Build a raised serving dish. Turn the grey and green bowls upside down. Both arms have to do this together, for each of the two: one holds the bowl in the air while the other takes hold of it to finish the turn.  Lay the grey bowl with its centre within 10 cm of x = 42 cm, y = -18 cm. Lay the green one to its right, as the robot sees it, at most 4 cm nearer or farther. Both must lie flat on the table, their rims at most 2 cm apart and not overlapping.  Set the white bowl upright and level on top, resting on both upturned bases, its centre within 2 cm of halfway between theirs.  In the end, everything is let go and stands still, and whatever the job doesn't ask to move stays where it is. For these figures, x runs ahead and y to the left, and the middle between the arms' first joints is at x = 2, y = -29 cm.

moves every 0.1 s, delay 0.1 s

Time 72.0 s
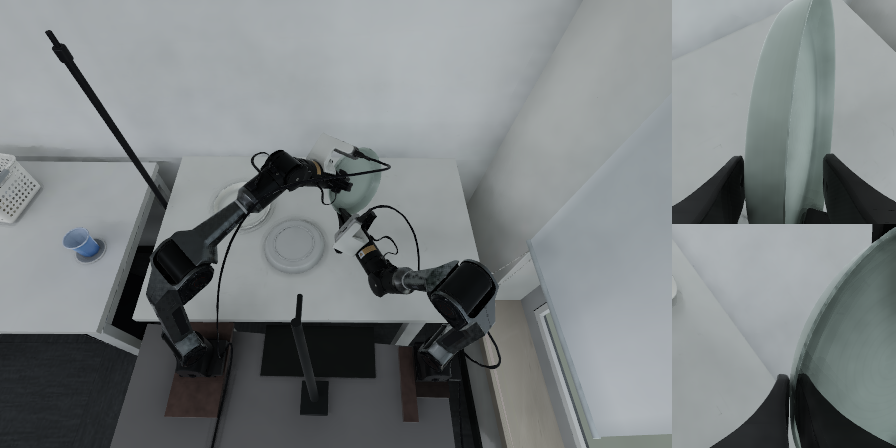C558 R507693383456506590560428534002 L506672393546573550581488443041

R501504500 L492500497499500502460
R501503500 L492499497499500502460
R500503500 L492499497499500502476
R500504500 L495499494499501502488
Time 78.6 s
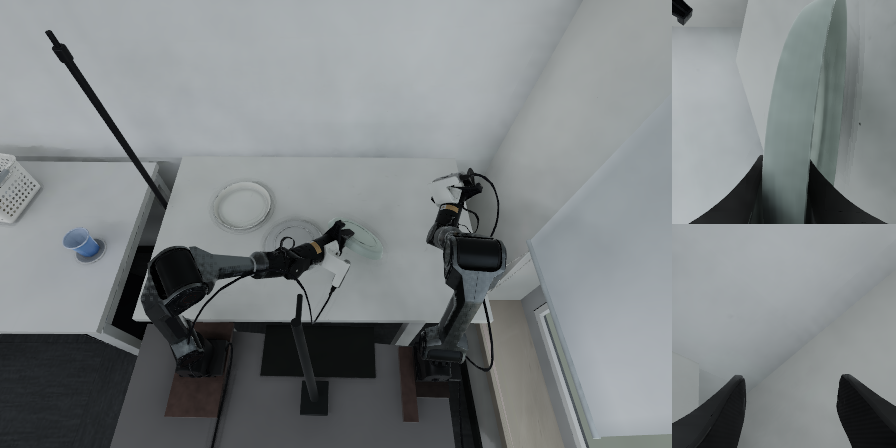C558 R595691414540499592563427472049 L515708373564545562469589468013

R499495500 L498486499504500498490
R499496500 L498486499503500497490
R499496500 L498486499503500497490
R499496500 L498486499503500497490
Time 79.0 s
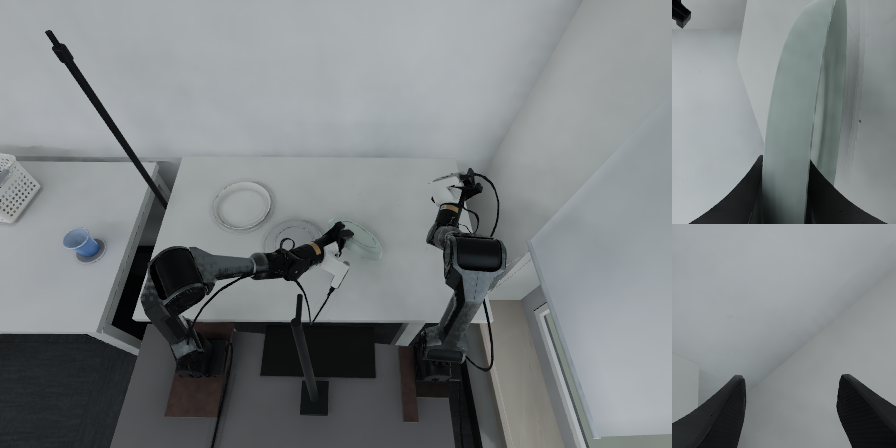C558 R595691414540499591563427472049 L515708372564544562468590470013

R499496500 L498486499502500497490
R499496500 L499487499502500497490
R499496500 L499487499502500497490
R500497500 L499487499502500497490
R500497499 L499487499502500498490
R500497499 L498487499502500498490
R500497499 L499490500
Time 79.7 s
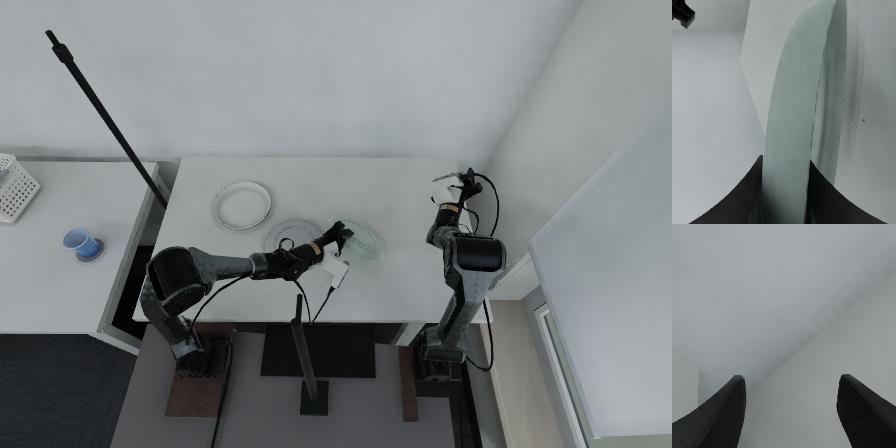C558 R595691414540499591563427472049 L515706372565543563469590471013

R500497499 L499492500
R500497499 L499493499
R500497499 L499493499
L499493500
L499493500
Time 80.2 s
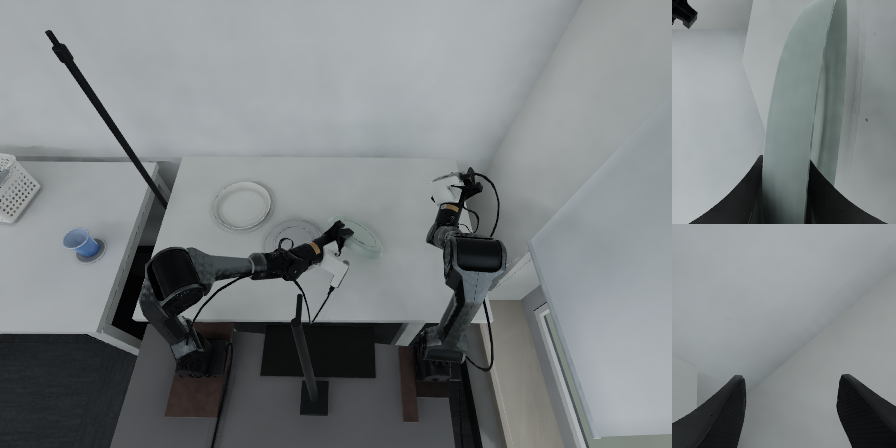C558 R595690414540498591563428471049 L515706372565543563469590471013

L499493500
L499493499
L499493499
L499494500
L499495500
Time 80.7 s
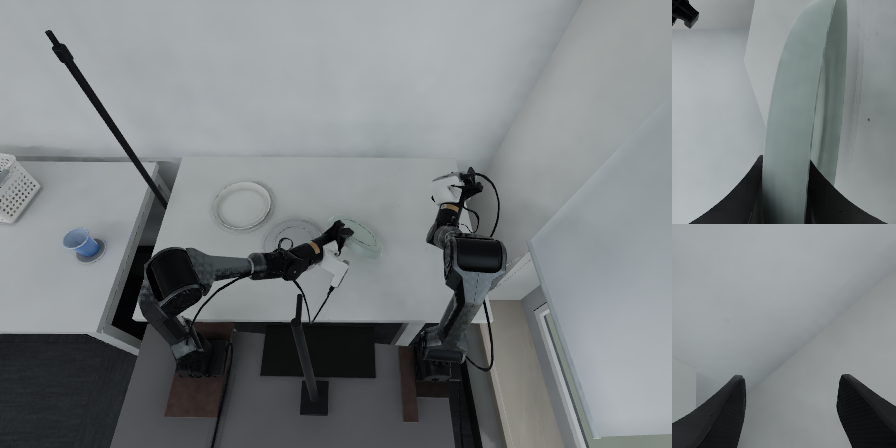C558 R595690414540498591563428471049 L515706372565542563469591471013

L499495500
L499495500
L499495500
L499496500
L499496500
L499496500
L499497500
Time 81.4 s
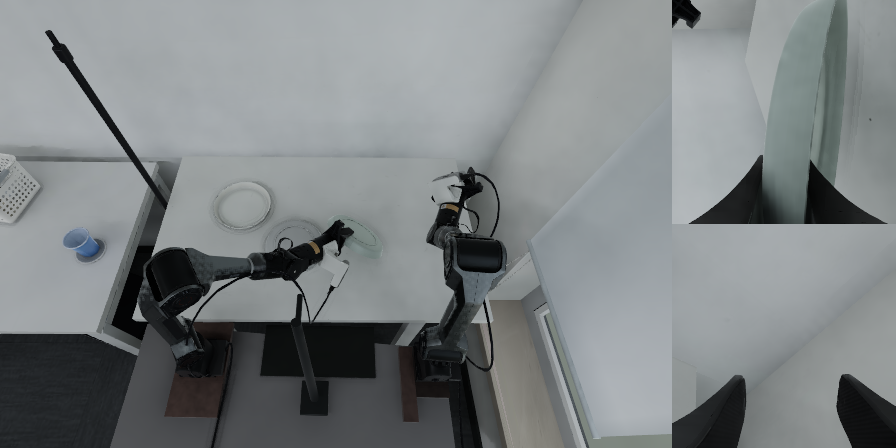C558 R595690414540498591563428471049 L515705372565542563470591471013

L499497500
L499498500
L499498500
L499498500
L499498500
L499498500
L499498500
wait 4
L502502502501500499490
L505505504
L509509508502500498490
L512514511503500497490
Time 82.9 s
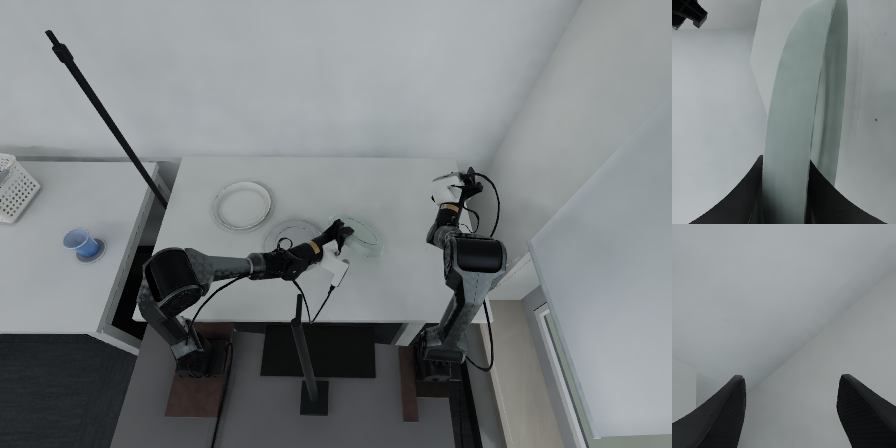C558 R595690414540498591563428471049 L515705373566541564471591472013

L514515514503500497490
L515512515504500496490
L515509515504500496490
L513508515504499496490
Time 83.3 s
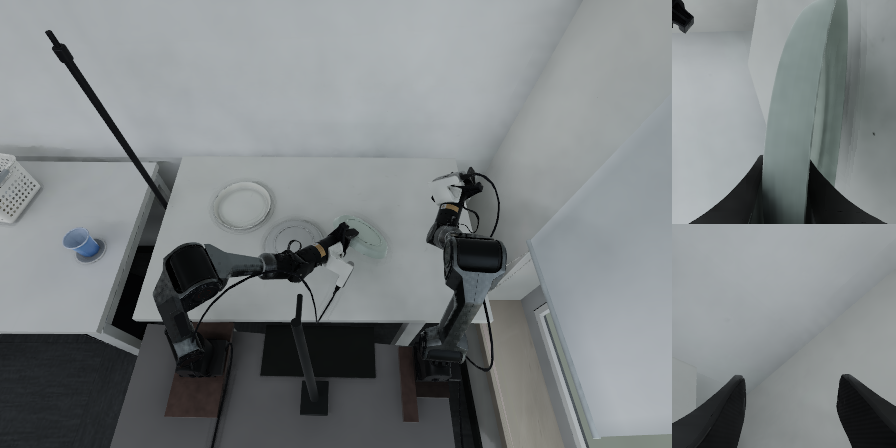C558 R595690414540498591563428471049 L519711375567538564472592474013

L510504512503499496490
L507503510502499497490
L504502506
L502501505
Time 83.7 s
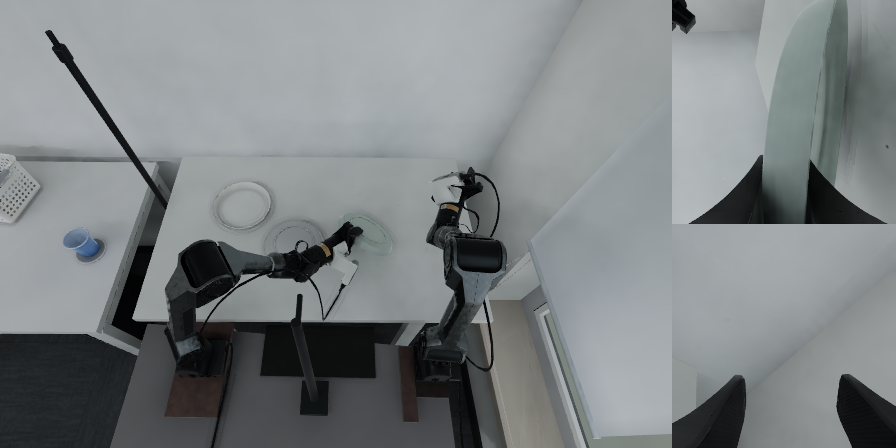C558 R595690414540498591563428471049 L522712378568534565475594477013

L501501504
L501501504
L501501504
L497504500498500500514
L494508497497500502506
L490512492495499504510
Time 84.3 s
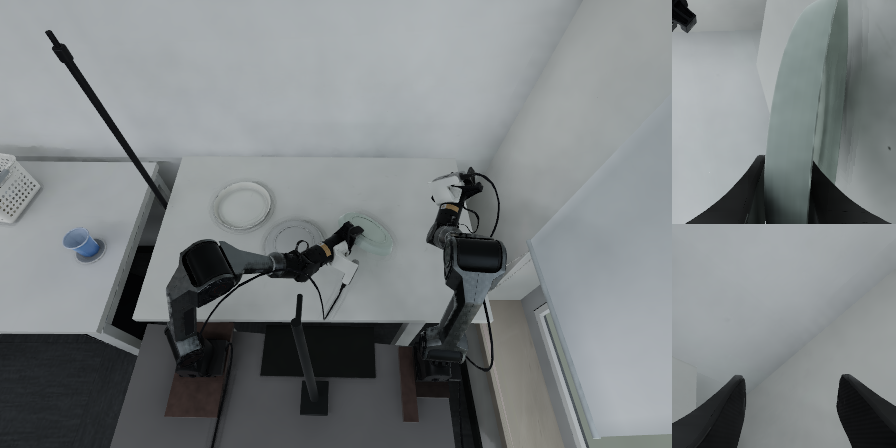C558 R595690414540498591563428471049 L522713378568534565475594477021

L486516488494499505500
L484518487493499506512
L485518485492500507509
L486519484492501508514
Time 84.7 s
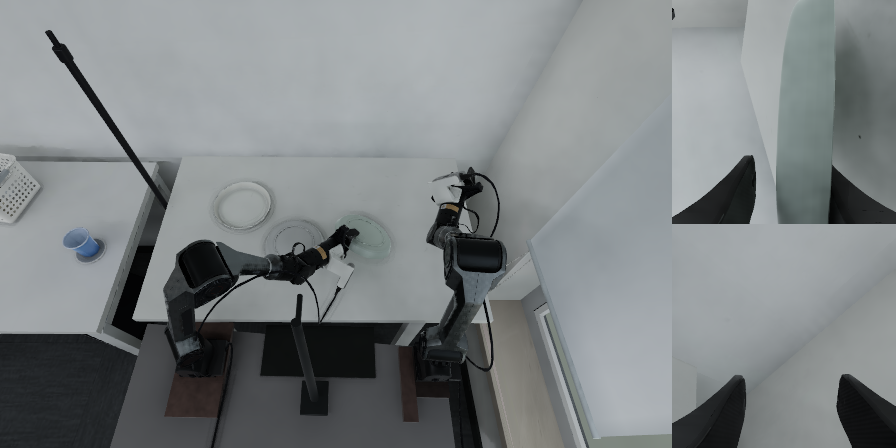C558 R595690414540498591563428471049 L518716376566539564472592473031

L487521483492501508510
L487523484492501508516
L487524484491500509511
L487524484493500507517
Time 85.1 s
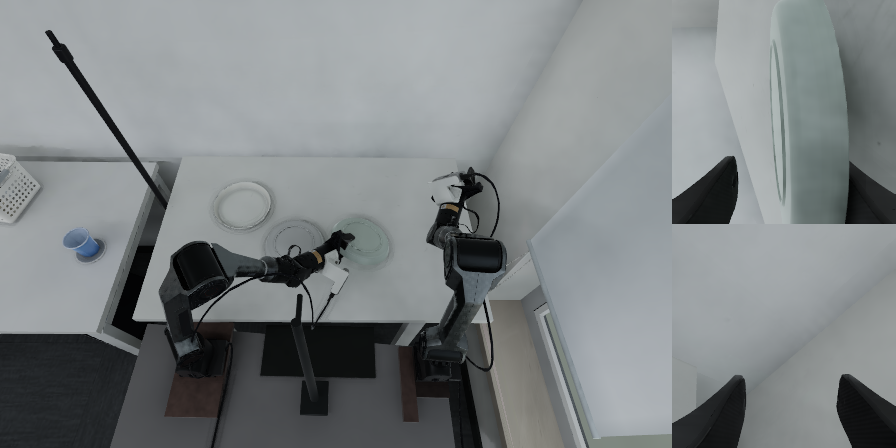C558 R595690414540498591563428471049 L514721373563548561466588467051

L487524483494501506513
L485518480496501504508
L483510479497501502500
L481492478
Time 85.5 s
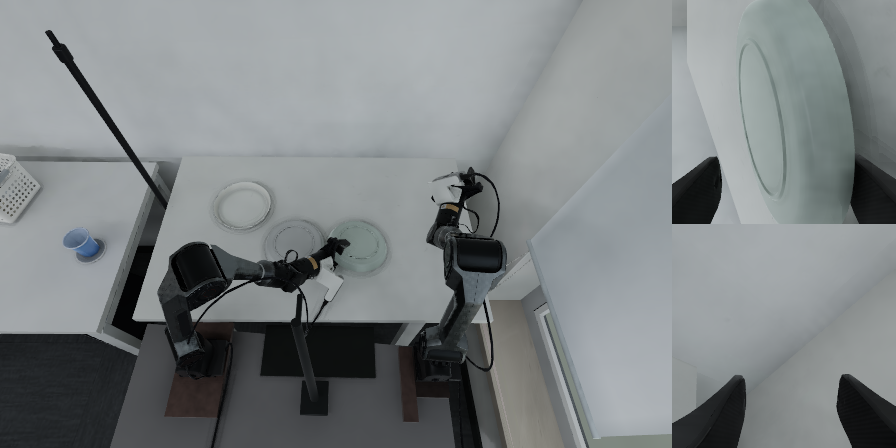C558 R595690414540498591563428471049 L509726367560554559461584463067

L480479478
L477476492497497502500
L473484504494495505500
L469498517491493507492
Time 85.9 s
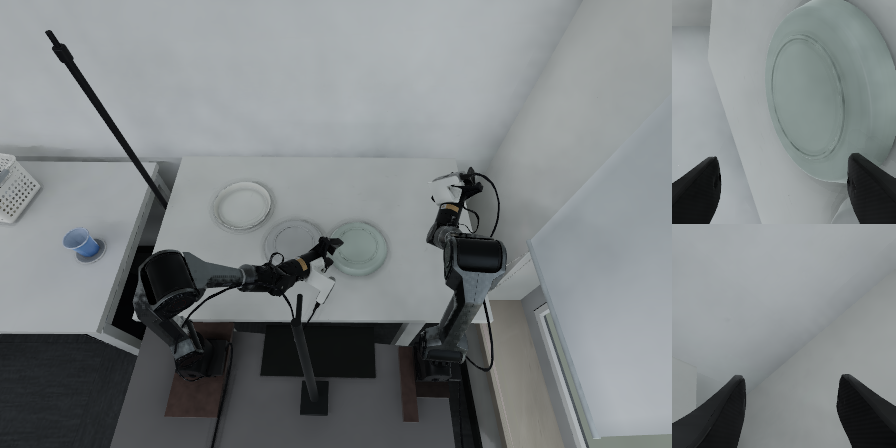C558 R595690414540498591563428471049 L503715365560551561465586463068

L469505526491492507492
L471508529491492506500
L470509529491492506494
L469509527491492506494
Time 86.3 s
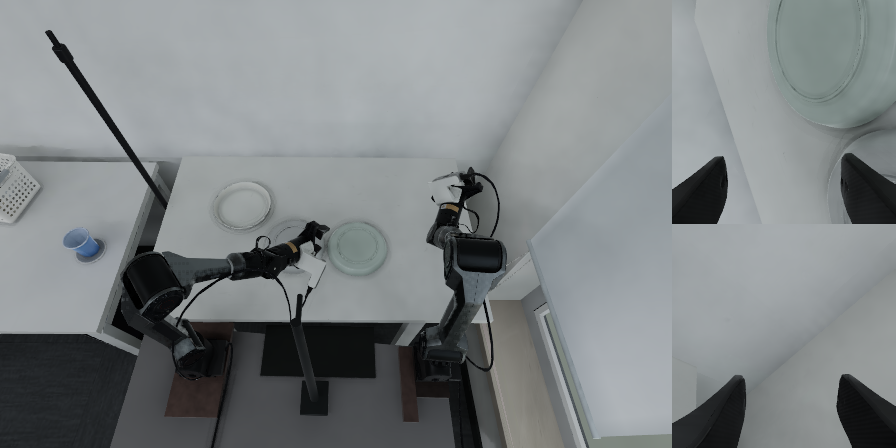C558 R595690414540498591563428471049 L494713377552557564466582455057

L468509526491492506500
L467508524491493506495
L465508523491492505495
L464508521490492504500
